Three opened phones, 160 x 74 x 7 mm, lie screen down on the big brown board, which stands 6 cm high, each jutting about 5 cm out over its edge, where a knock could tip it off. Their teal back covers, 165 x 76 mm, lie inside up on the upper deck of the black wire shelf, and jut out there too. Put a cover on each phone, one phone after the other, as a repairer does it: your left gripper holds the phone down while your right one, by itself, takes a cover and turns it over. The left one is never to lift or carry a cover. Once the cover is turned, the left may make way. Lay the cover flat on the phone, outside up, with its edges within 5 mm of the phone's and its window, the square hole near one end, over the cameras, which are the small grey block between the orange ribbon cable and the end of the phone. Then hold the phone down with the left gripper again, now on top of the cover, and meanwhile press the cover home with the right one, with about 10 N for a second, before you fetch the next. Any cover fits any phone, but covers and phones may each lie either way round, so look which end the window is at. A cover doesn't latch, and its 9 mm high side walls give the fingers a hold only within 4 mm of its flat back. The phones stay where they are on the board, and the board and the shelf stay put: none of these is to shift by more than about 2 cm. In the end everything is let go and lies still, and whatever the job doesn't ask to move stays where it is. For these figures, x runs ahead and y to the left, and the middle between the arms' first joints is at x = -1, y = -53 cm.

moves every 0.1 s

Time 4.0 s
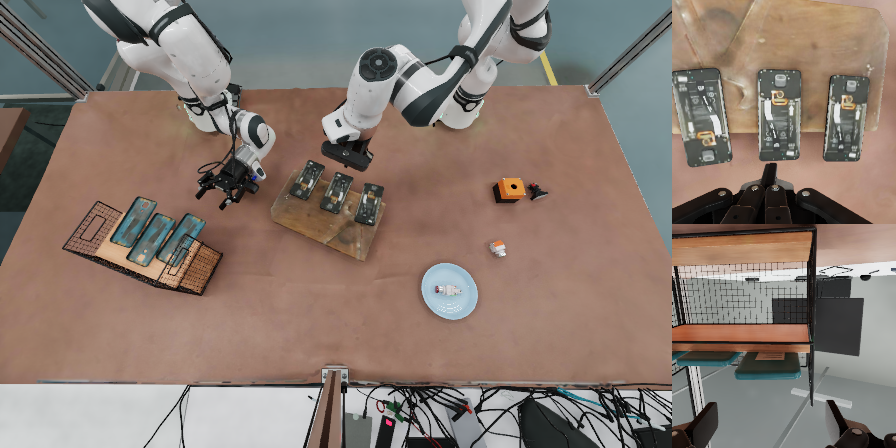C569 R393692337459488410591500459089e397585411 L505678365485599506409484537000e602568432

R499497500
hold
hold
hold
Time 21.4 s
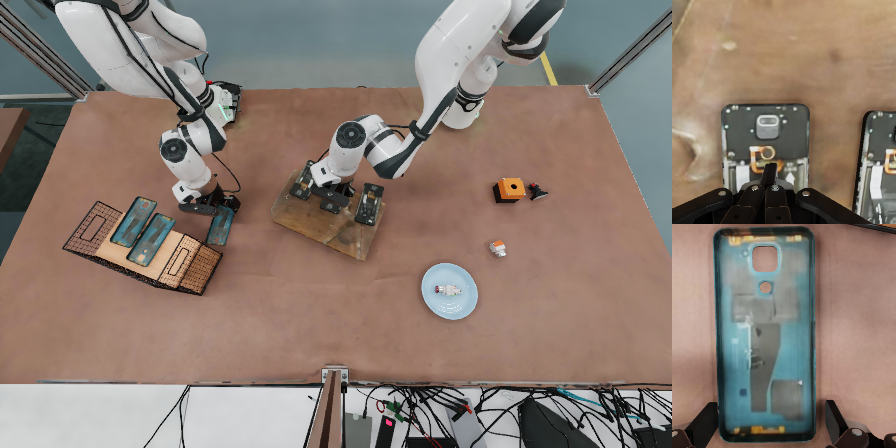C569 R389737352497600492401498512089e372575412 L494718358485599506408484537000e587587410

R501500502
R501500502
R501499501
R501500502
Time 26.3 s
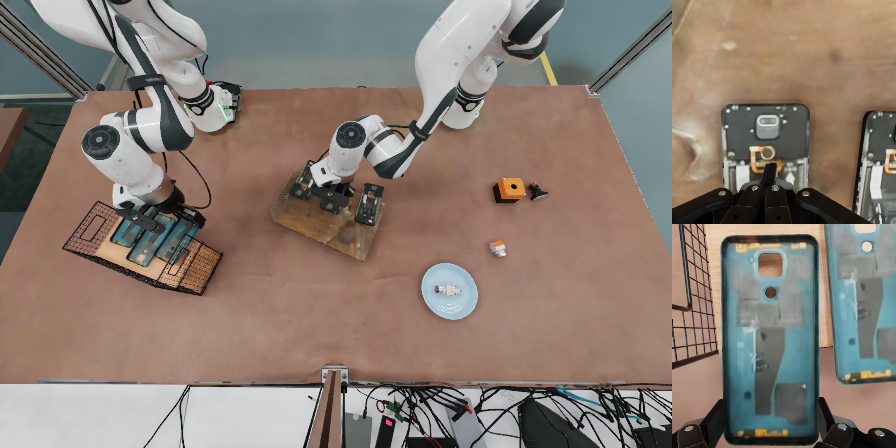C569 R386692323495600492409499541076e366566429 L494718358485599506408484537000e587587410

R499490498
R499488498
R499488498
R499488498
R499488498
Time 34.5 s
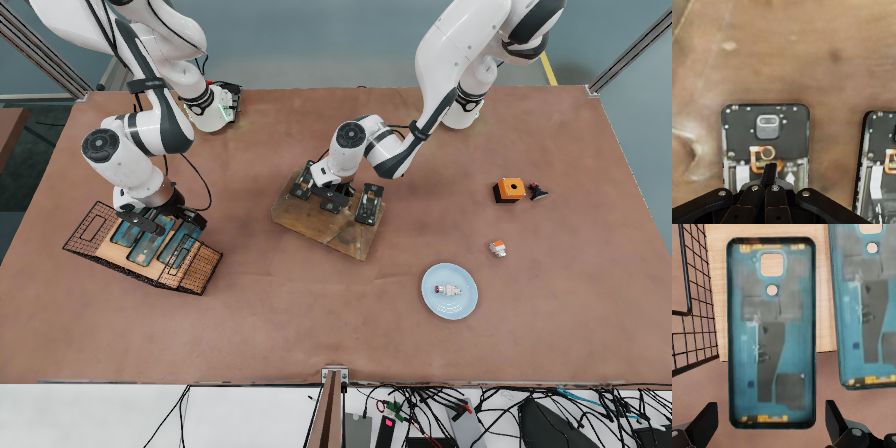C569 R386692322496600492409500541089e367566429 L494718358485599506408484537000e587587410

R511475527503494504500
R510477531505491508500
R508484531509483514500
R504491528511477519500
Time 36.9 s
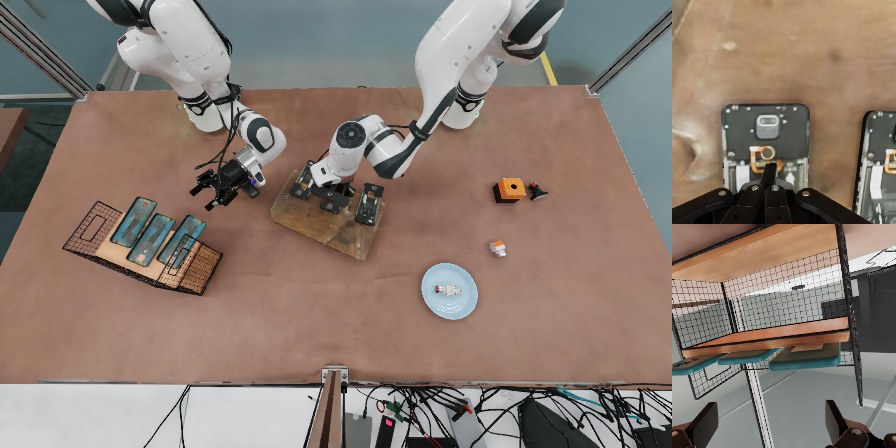C569 R386689336437495422578486439089e397582416 L494718358485599506408484537000e587587410

R519524489502472519500
R519521491501477514500
R518516493501484508500
R517512495501488504500
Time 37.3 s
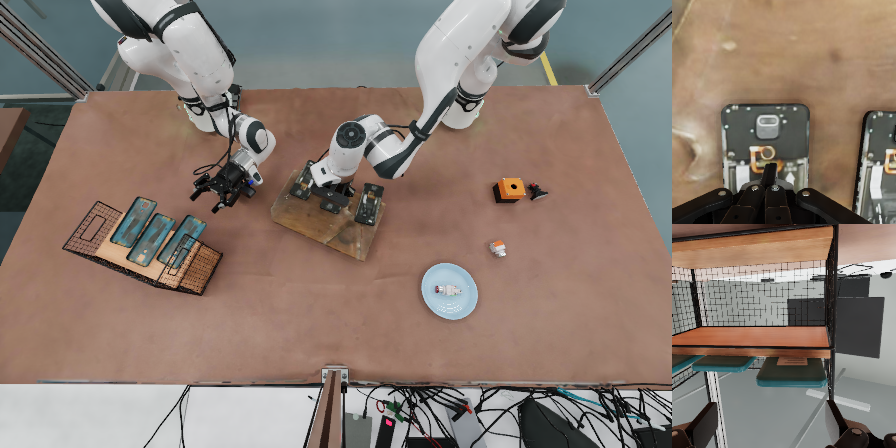C569 R387692335452488413588498452089e400585413 L494718358485599506408484537000e587587410

R516509495500491502500
R515508496500492501500
R514508496500492501500
R513509496500493501500
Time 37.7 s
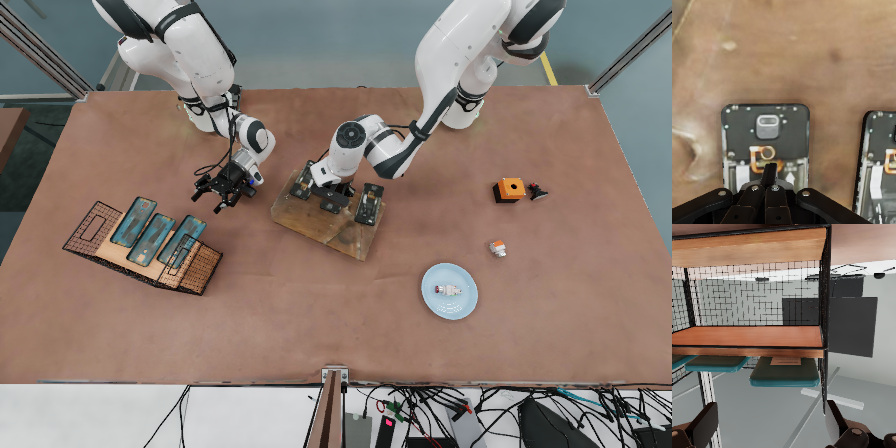C569 R389692334455488412589499455089e400586413 L494718358485599506408484537000e587587410

R510509497500494501500
R506508499501496500500
R503506499
R500503499
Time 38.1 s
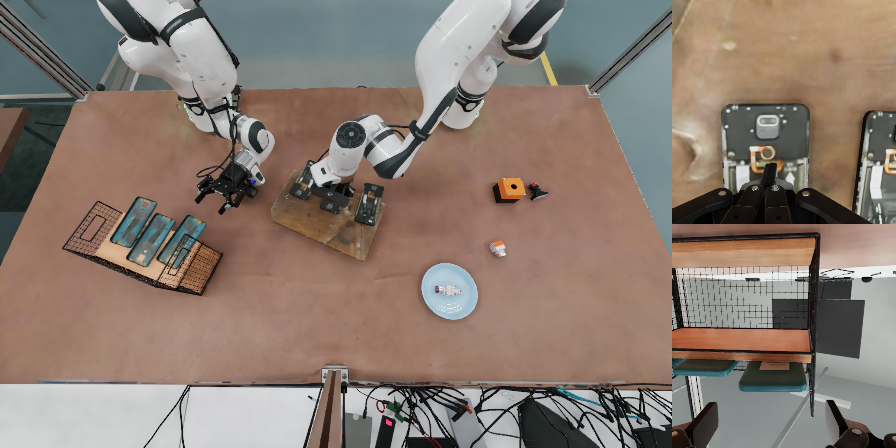C569 R391694334459488410591501459089e402587413 L494718358485599506408484537000e587587410

hold
hold
hold
hold
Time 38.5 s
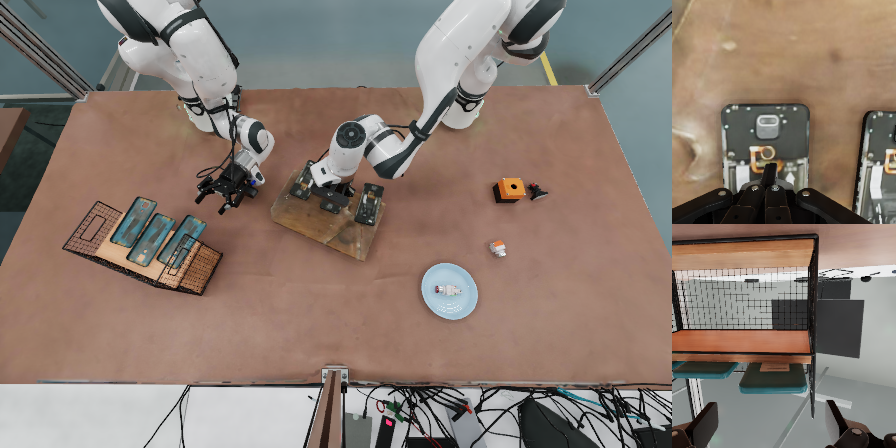C569 R391695334459488409591500459089e402587413 L494718358485599506408484537000e587587410

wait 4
R499499498
R498499497
R497499494 L500501500
R495499491 L500502501
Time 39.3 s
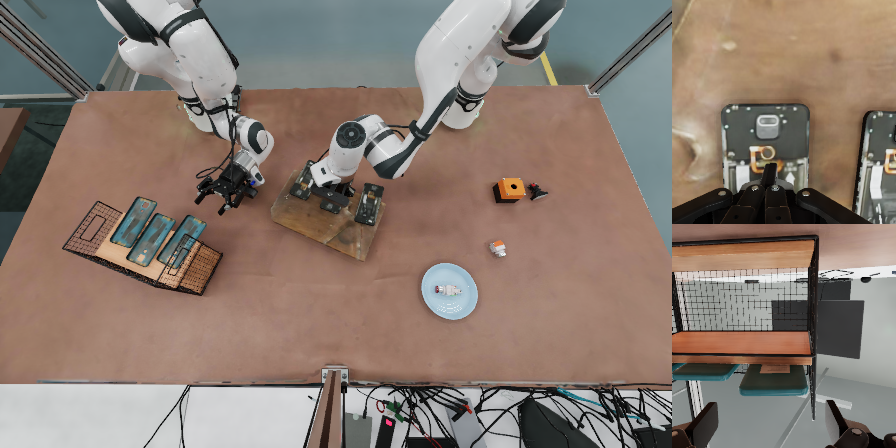C569 R391695333459488409591500459089e402587413 L494718358485599506408484537000e587587410

R493500487 L500503500
R492500484 L500503500
R491501482 L500504500
R491501481 L500504500
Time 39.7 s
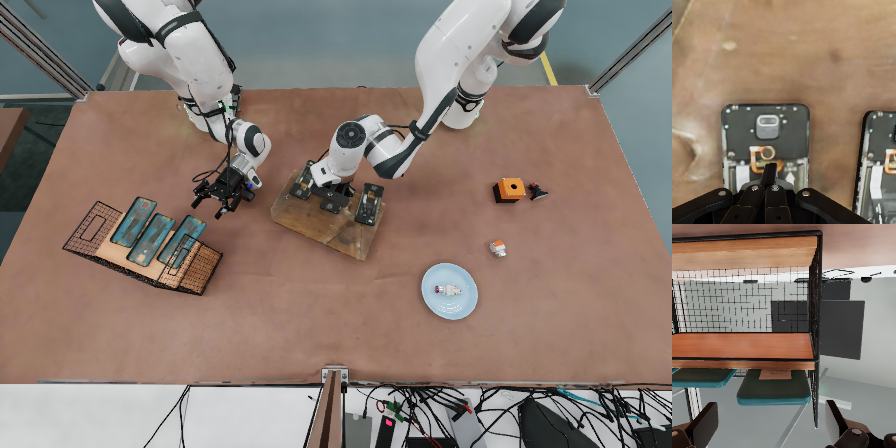C569 R389695329460488409591500459089e401587412 L494718358485599506408484537000e587587410

R491501481 L500504500
R492501481 L500504500
R492501481 L500504500
R493502482 L500504500
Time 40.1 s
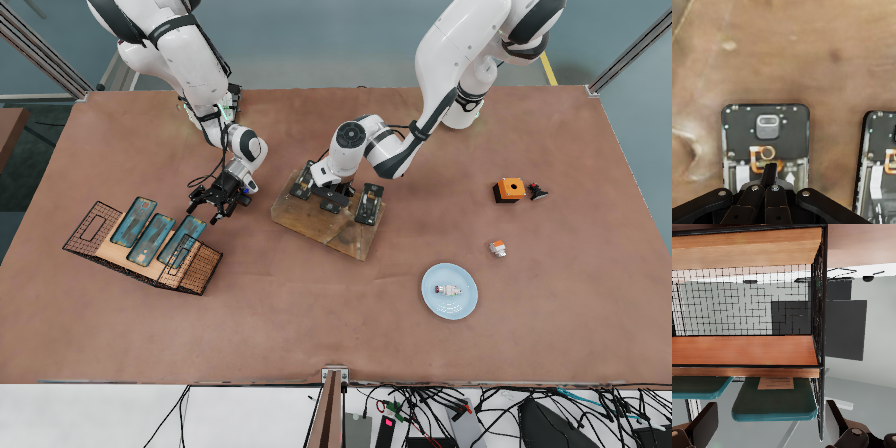C569 R386695324459488409591499459089e399587410 L494718358485599506408484537000e587587410

R494502483 L500504500
R495502485 L500504500
R497503488 L500504500
R498503490 L500504500
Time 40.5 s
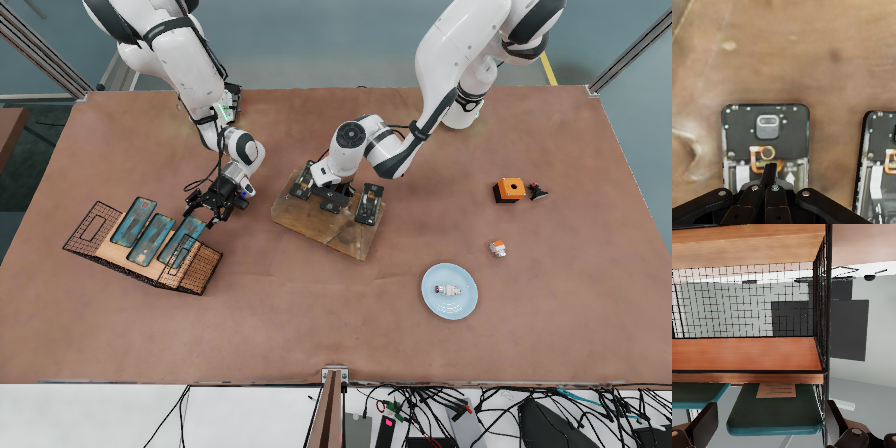C569 R384694321459489409591498459089e398587409 L494718358485599506408484537000e587587410

R500503493 L500504500
R501503494 L500504500
R501503495 L500504501
R501503495 L500504500
R501504495 L500504500
R501504495 L500504501
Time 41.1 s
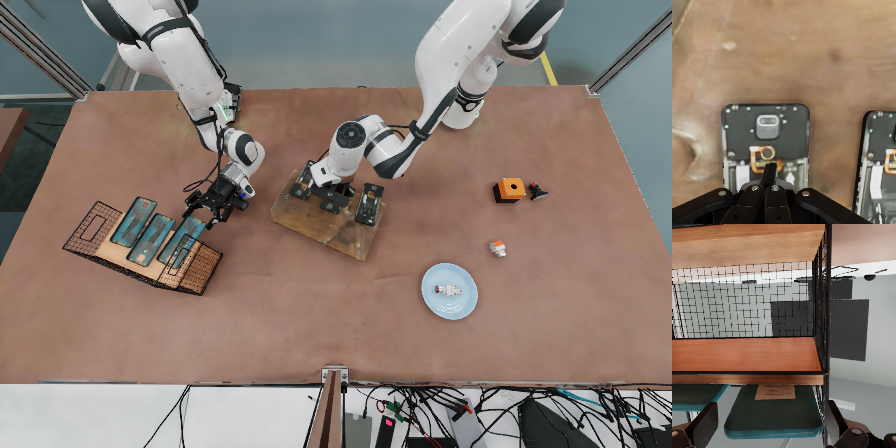C569 R384694320459489409591498459089e398587409 L494718358485599506408484537000e587587410

R500504496 L500504501
R500504497 L500504500
R501504499 L500504500
R501503500 L500504500
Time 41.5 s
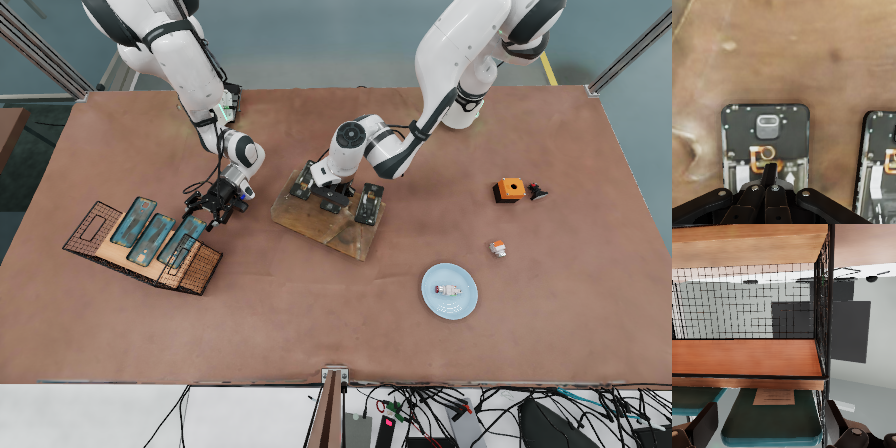C569 R384695319459489410591499459089e398588408 L494718358485599506408484537000e587587410

L500504501
L500504501
R501498501 L500504501
R501497501 L500504500
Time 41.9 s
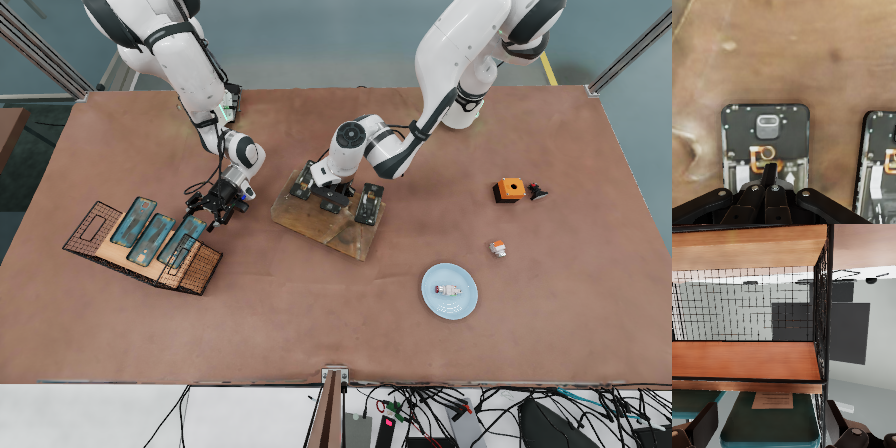C569 R384696319459489410591500459089e398589408 L494718358485599506408484537000e587587410

R500497501 L500504500
R500497501 L500504500
R499497501 L500504500
R499497501 L500504500
R499498501 L500504501
R499498501 L500504500
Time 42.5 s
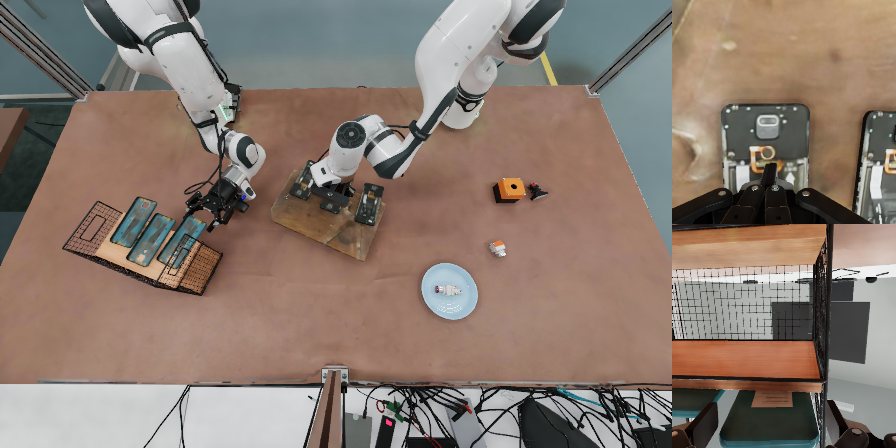C569 R384696319459488410591500459089e398589408 L494718358485599506408484537000e587587410

L500504500
L500504500
R500499501500500500460 L500504500
R500499501500500500460 L500504500
R500499501500500500460 L500504500
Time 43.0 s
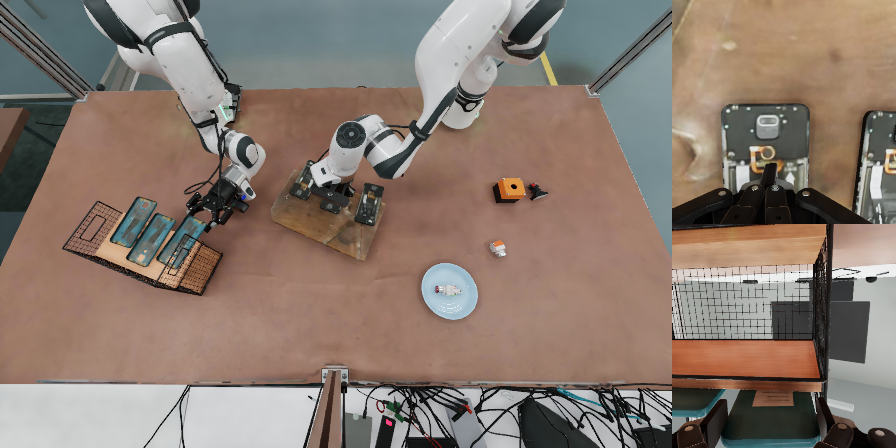C569 R384696319459488410591500459076e398589408 L494718358485599506408484537000e587587410

R500499501500500500460 L500504501
R499499501500500500460 L500504500
R499499501500500500460 L500504500
L500504500
L500504500
L500504500
L500504500
L500504501
L500504500
R500497502 L500504500
R500495502 L500504500
R503490508499500498490 L500504500
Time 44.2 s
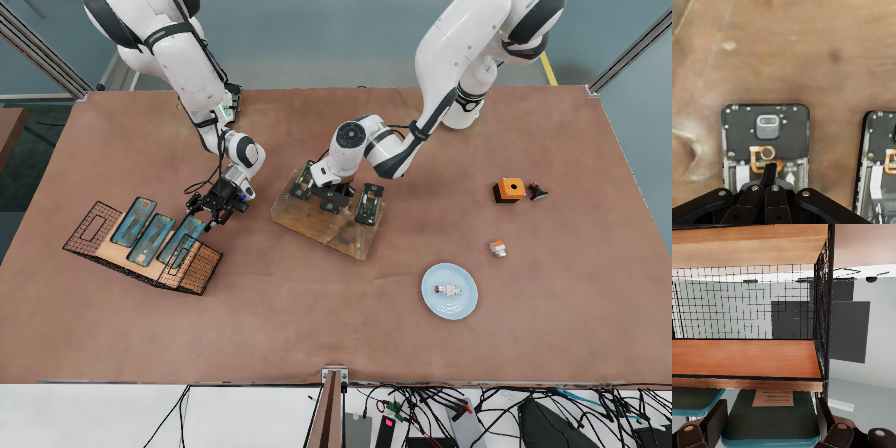C569 R384695319459488410591500459076e398588408 L494718358485599506408484537000e587587410

R505485514498500496490 L500504500
R508478527497500492490 L500504500
R509473538496500488490 L500504501
R512469552494500483490 L500504500
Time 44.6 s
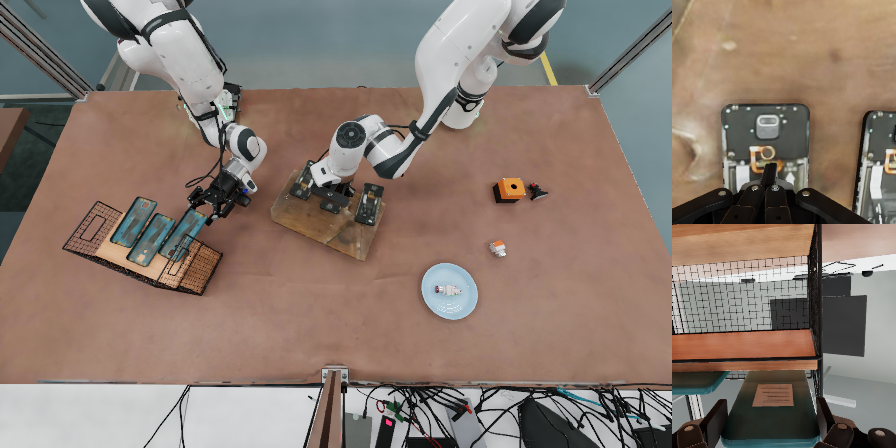C569 R387691325459488410591494460076e397584412 L494718358485599506408484537000e587587410

R514466561492500479490 L500504500
R519467563489499473490 L500504500
R522470561487498468490 L500504500
R525475551484497460490 L500504500
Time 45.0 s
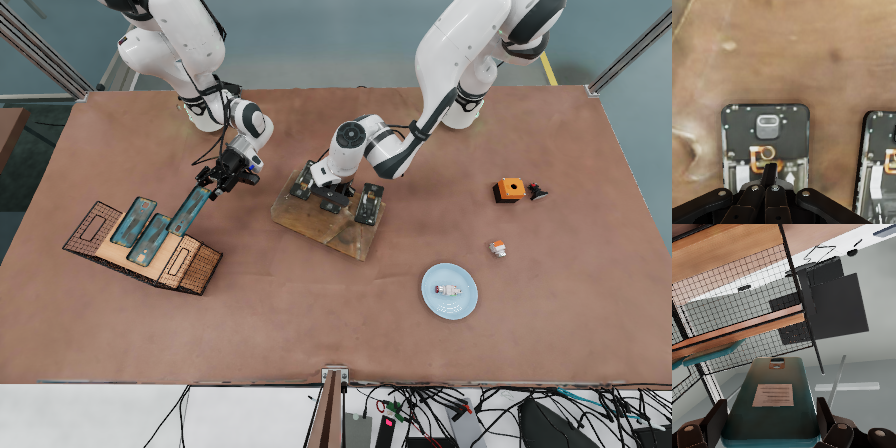C569 R393683342458490410587467463076e394576423 L494718358485599506408484537000e587587410

R528479542481496453490 L500504500
R531485530479496445490 L500504500
R534491522477496439490 L500504500
R537498517477497435490 L500504500
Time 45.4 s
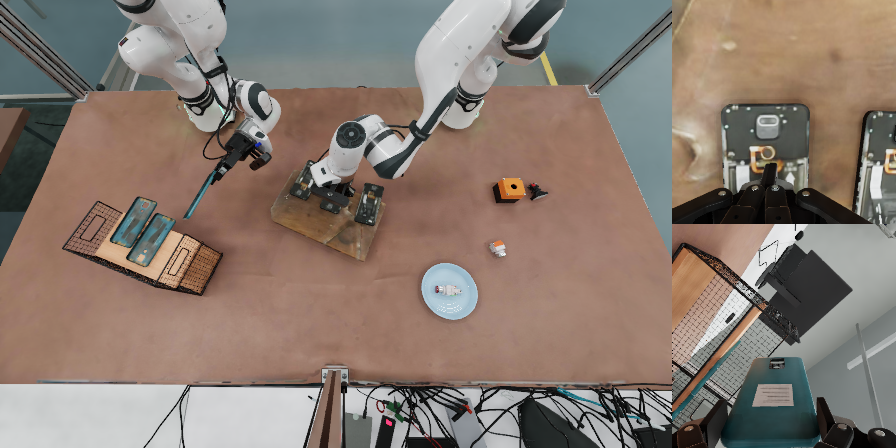C569 R402678351459492409558421481076e392572432 L494718358485599506408484537000e587587410

R540502514477497433490 L500504500
R543506512478498432490 L500504500
R545508511478499431490 L500504500
R546512512478501431490 L500504500
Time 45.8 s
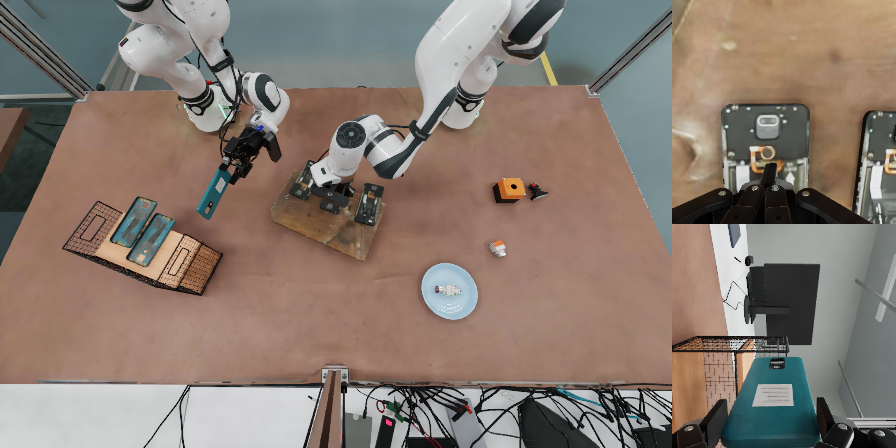C569 R413678353462497408495400505076e392571435 L494718358485599506408484537000e587587410

R546514512479502430490 L500504501
R547519512479503430490 L500504500
R548524512480504431490 L500504500
R549531514481505434490 L500504501
